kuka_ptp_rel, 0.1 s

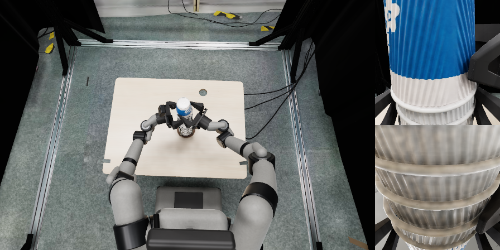R joints -42 17 -89 -52 -114 57 18, 490 35 312, 52 84 11, -85 53 0, 78. L joints -9 19 -21 -63 32 -32 -72, 490 37 268, 23 -96 14, -97 -23 0, 78. Camera 74 9 1340, 31 1 -95, 3 -100 0

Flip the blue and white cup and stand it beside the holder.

R: GRIP(71.1)
L: GRIP(75.4)
